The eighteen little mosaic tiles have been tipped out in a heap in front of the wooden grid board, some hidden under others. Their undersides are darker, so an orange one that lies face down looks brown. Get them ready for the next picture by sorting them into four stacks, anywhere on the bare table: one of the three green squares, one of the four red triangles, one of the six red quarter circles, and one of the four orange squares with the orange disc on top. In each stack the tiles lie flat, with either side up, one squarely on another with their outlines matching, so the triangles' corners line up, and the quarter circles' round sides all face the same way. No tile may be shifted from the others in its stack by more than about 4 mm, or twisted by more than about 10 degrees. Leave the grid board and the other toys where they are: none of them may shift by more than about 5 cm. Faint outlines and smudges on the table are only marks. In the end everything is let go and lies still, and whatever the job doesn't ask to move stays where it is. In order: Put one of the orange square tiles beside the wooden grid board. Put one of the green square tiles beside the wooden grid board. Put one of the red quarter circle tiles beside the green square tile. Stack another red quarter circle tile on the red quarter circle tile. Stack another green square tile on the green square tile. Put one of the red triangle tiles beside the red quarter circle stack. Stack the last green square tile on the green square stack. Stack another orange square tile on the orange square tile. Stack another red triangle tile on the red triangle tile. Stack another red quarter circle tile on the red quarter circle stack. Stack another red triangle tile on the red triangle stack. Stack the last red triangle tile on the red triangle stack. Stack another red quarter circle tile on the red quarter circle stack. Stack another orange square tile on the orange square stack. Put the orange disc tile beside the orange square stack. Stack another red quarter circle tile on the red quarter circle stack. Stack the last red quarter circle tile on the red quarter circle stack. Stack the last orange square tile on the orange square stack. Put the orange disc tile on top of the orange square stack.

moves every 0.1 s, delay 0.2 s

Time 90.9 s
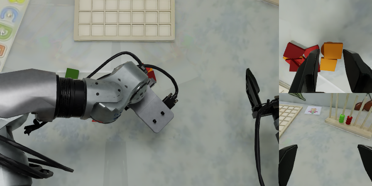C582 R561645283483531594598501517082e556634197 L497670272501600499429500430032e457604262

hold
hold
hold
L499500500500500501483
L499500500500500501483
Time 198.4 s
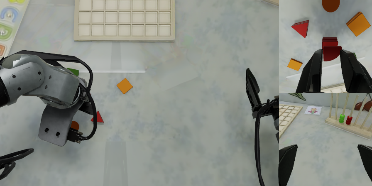C582 R561645283483531594598501517082e556634197 L470663270497600501406497534023e438592253

L503500499
L503500499
L503500499
L502500500
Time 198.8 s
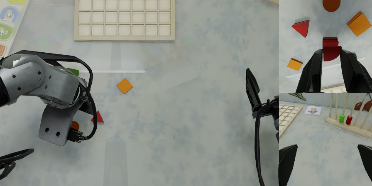C582 R561645283483531594598501517082e556634197 L471663270498600501406498534023e438592253

hold
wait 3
L500503500
L500506501499500499490
L499508502
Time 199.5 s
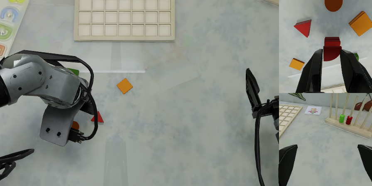C582 R561645283483531594598501517082e556634197 L471663269499600501406499535023e438592254

L499506502499500499490
L499505501
L499505501
L499504501
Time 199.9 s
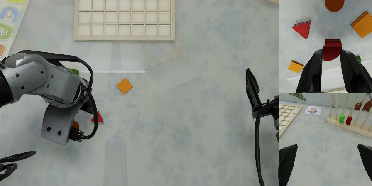C582 R561645283483531594598501517082e556634197 L471665270500600500406501535023e438593254

L499502501
hold
hold
hold
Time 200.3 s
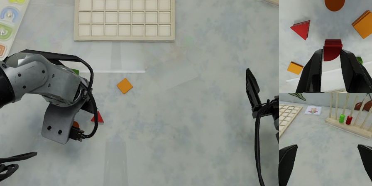C582 R561645283483531594598501517082e556634197 L471666270500600500406501535023e438594254

L498500499
L498500499
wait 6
L500500500500500500514
L500500500500500500509
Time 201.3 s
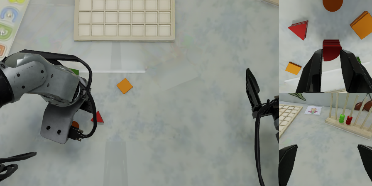C582 R561645283483531594598501517082e556634197 L471666270500600500406500534024e438594254

L500500500500500500505
hold
hold
hold
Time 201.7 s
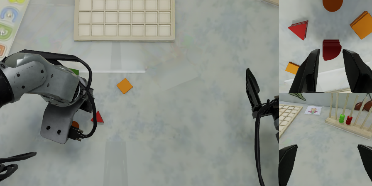C582 R561645283483531594598501517082e556634197 L471666270500600500406500534031e438593254

L500493500
L500486500
L503487501500493500500
L507493500499485499500
L513497503500479499500
L517498504500476499500
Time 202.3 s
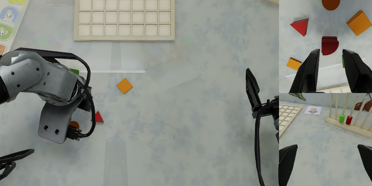C582 R561645283483531594598501517082e556634197 L471663271500600500403500525031e438592254

L522499505499476500500
L526499506499476500500
L528499507499476499500
L528499508500476499500
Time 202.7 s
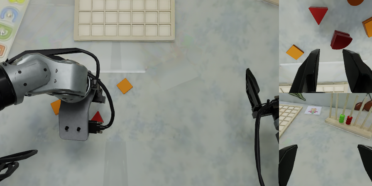C582 R561645283483531594598501517082e556634197 L477663273499600500400499503031e440593256

L527498508500476499500
L525498508500477500500
L517498506499483500500
L514499505499484500500
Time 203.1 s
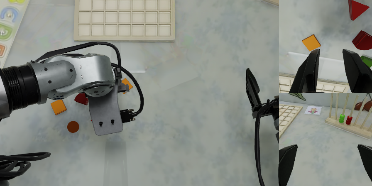C582 R561645283483531594598501517082e556634197 L487662275500600500403500474031e446596259

L512499505500484500500
L513499505500485499500
L510499504500482499500
L509498504500479500500
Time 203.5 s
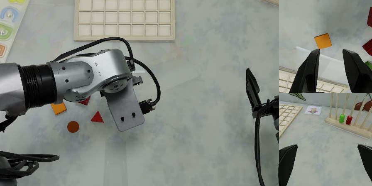C582 R561645283483531594598501517082e556634197 L491663277499600500408500460031e450597261

L507501503500481500500
L504504502500486500500e504511500
L502507502500489499500e502512499
L503503503501494499500
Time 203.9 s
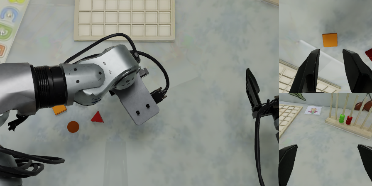C582 R561645283483531594598501517082e556634197 L492664277499600499419499441031e452599261

L503499504502497499500
L503498503
L503499502
L502499502
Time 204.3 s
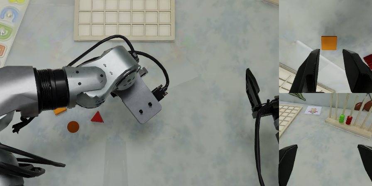C582 R561645283483531594598501517082e556634197 L492665278499600499422499437031e452601261

L503499501
L502499501
hold
hold
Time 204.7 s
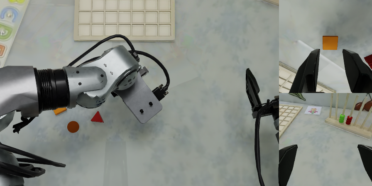C582 R561645283483531594598501517082e556634197 L493665278500600500422500438031e452601261

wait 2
L500505500
L500510500499499500500
L500512501
L499511501500499500500
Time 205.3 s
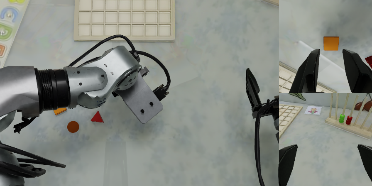C582 R561645283483531594598501517082e556634197 L493666278500600500422500437031e453602261

L499509500
L499509500
L499508500
L499507500
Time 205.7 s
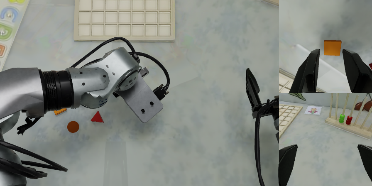C582 R561645283483531594598501517082e556634197 L493669278500600500423500436031e453604261

L498506500
L499504500
L499502499
L499501499
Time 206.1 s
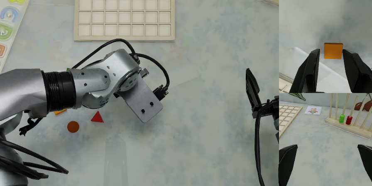C582 R561645283483531594598501517082e556634197 L493671278500600500423500436031e454605261

hold
L498501500
hold
hold
hold
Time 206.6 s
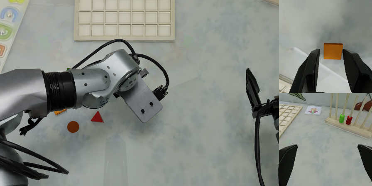C582 R561645283483531594598501517082e556634197 L493671278500600500423500436031e454605261

L500500500500500500484
L500500499500500500484
L499500499499500500491
L499500500499500500492
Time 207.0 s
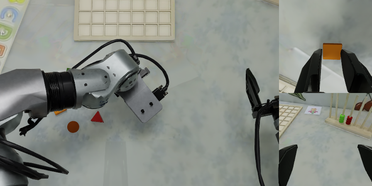C582 R561645283483531594598501517082e556634197 L493671278500600500423500436024e454605261

L500500500500500500492
L501500499500500500492
hold
L501493499
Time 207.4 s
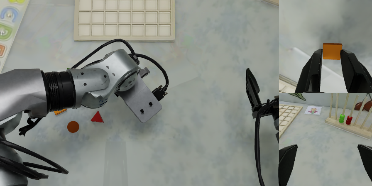C582 R561645283483531594598501517082e556634197 L493671278500600500423500436024e453605261

L501485499
L494478497500503499490
L487475495501505499490
L476480489500507499490
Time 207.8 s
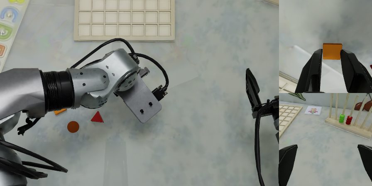C582 R561645283483531594598501517082e556634197 L492668278500600500423500437024e451603260

L472484485500508499490
L473490487500507500490
L473493487501508500490
L469495486501508500490
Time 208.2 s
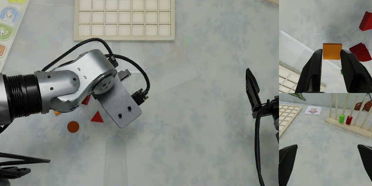C582 R561645283483531594598501517082e556634197 L481662274500600500419500441024e440597255

L465496486501507500490
L469498485501508499490
L473501486501508499490
L476502487500507499490
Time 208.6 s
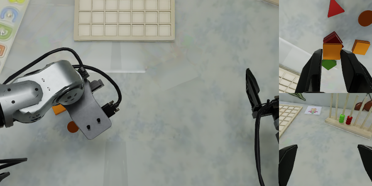C582 R561645283483531594598501517082e556634197 L468660270500600502416501446024e432594247

L481503489500506500490
L485504491500505500490
L489505492500505500490
L491505493499505500490
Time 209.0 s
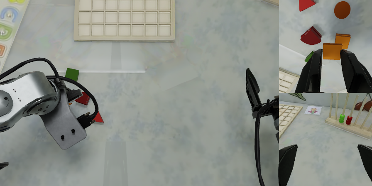C582 R561645283483531594598501517082e556634197 L461661268500600503413502451024e428592242

L491505494499504500490
L493505496
L495506498
L497508499
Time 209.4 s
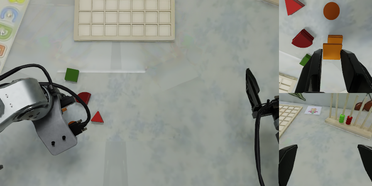C582 R561645283483531594598501517082e556634197 L459662266501600503411502455024e427592240

L498510500
L498508499
L499505499
L499502499
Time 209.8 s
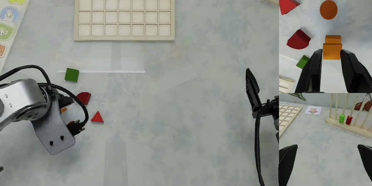C582 R561645283483531594598501517082e556634197 L459664266501600502410502456024e427592240

L499502498
L499502498
L499502498
L499502499
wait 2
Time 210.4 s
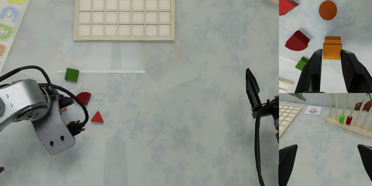C582 R561645283483531594598501517082e556634197 L459665266501600502410502456024e427593240

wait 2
L500503500
L499505501
L499507502499500500490
L498506502
L499506501
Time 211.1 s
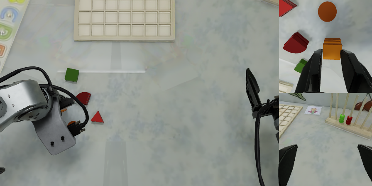C582 R561645283483531594598501517082e556634197 L458666266501600502411501455024e427593241

L499506500
L500504500
hold
hold
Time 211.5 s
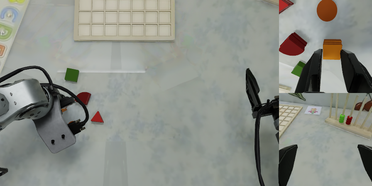C582 R561645283483531594598501517082e556634197 L458668267501600501410501455024e427594242

hold
hold
L500500501500500500514
L500500501500500501508
L500500500500500500505
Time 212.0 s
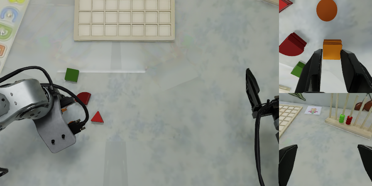C582 R561645283483531594598501517082e556634197 L458668267501600501411501455026e427594242

hold
hold
hold
L499493500
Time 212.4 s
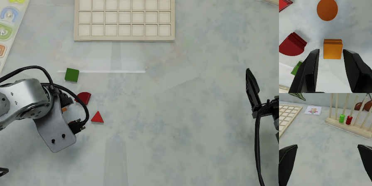C582 R561645283483531594598501517082e556634197 L458668267501600501411501455032e427594242

L499486500
L508483490500508501500
L517486481500514501500
L517491480500515501500
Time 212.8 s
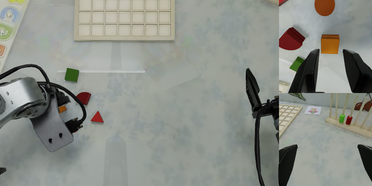C582 R561645283483531594598501517082e556634197 L458665267499600502410500456032e427593241

L513494484501513502500
L511496486501512502500
L511498486500511502500
L510499488500510501500
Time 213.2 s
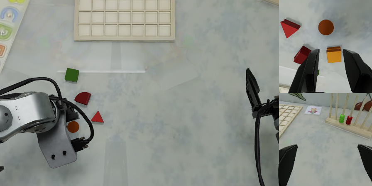C582 R561645283483531594598501517082e556634197 L463663259498600501404498473032e427592241

L508499490500508501500
L506499491500506501500
L504503494499504500500
L503506497
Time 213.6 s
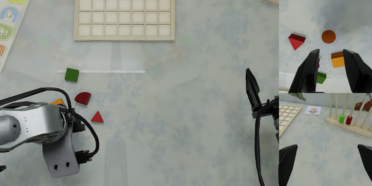C582 R561645283483531594598501517082e556634197 L465662257497600502402497480032e427593241

L501509499
L500506500
L500504499
hold
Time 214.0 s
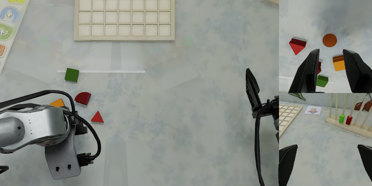C582 R561645283483531594598501517082e556634197 L465664256496600502402497481032e428594242

hold
hold
hold
hold
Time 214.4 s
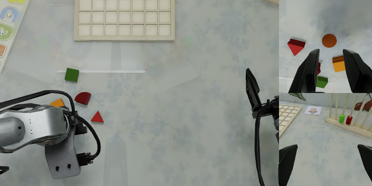C582 R561645283483531594598501517082e556634197 L465665256497600501402497481032e428595242

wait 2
L501505500501495499500
L502509500502491498500
L502511501502490498500
L502509502502492498500
L501508502501495499500
L499508502501497500500
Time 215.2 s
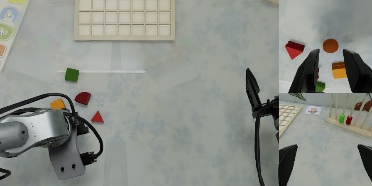C582 R561645283483531594598501517082e556634197 L466669256499600502404499472032e428596243

L499506502
L499505502
L499505502
L499504501
